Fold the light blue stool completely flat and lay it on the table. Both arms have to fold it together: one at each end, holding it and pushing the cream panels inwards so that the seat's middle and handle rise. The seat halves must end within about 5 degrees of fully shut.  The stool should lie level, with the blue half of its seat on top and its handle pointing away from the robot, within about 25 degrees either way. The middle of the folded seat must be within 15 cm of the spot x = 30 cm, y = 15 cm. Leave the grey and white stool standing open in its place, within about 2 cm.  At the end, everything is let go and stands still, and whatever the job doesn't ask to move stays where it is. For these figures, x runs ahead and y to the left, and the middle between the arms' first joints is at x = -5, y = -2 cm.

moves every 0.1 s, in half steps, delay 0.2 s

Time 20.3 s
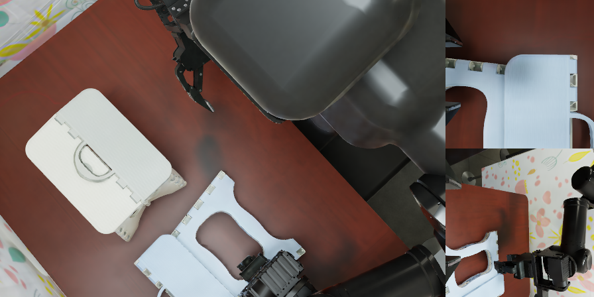C579 R504731317552551431420499440075e505668429 L518778239496600495429500570062e594711255

hold
L500496497
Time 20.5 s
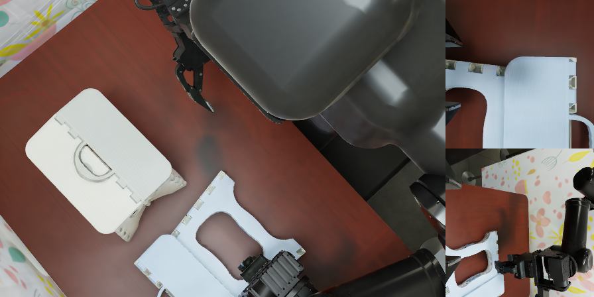C579 R504731317552551431420499440075e505668429 L518778239496600495429501570062e595710254

L500496497
L498498499
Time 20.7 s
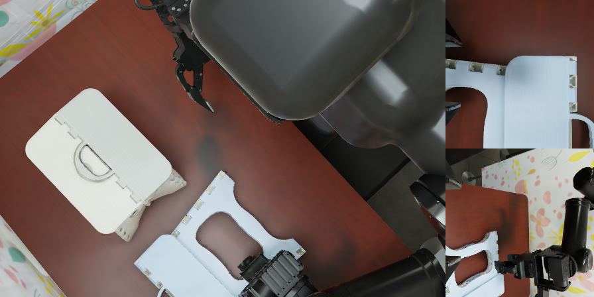C579 R504731317552551431420499440075e505668429 L518778239496600495429501570062e595710254

hold
hold
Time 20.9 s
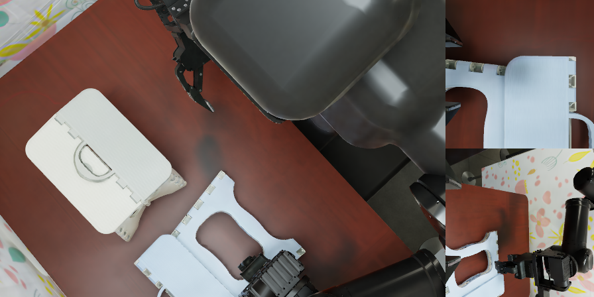C579 R504731317552551431420499440075e505668429 L518778239496600495429501571062e595710254

hold
hold
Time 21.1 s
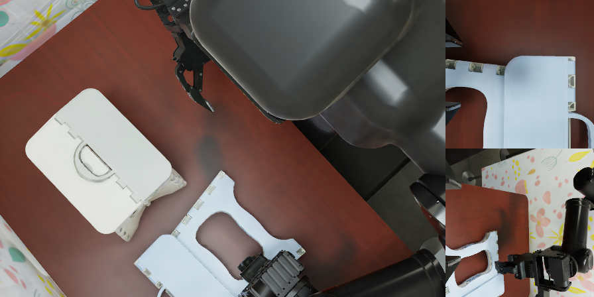C579 R504731317552551431420499440075e505668429 L518778239496600495429501571062e595710254

hold
hold
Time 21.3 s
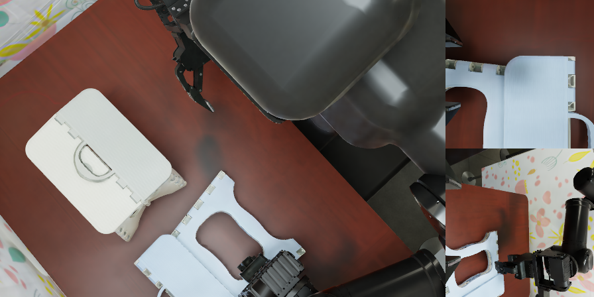C579 R504731317552551431420499440075e505668429 L518778239496600495429501571062e595710254

hold
hold
